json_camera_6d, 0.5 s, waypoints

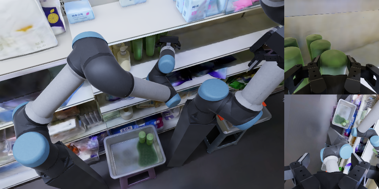R 270 -27 410, -1 43 90, -58 -74 34, 85. L 151 -314 1112, 13 -63 77, 99 11 -9, 51. Camera 939, 0 -52 -85
{"right": {"position": [0.270, -0.027, 0.410], "rotation": [-0.818, 0.516, -0.255, -0.575, -0.743, 0.344], "gripper": 0.085}, "left": {"position": [0.151, -0.314, 1.112], "rotation": [0.027, -0.771, -0.636, 0.991, 0.105, -0.085], "gripper": 0.051}}

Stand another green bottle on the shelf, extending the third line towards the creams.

{"right": {"position": [0.270, -0.027, 0.410], "rotation": [-0.818, 0.515, -0.256, -0.575, -0.742, 0.344], "gripper": 0.085}, "left": {"position": [0.151, -0.313, 1.109], "rotation": [0.036, -0.771, -0.636, 0.991, 0.110, -0.078], "gripper": 0.066}}
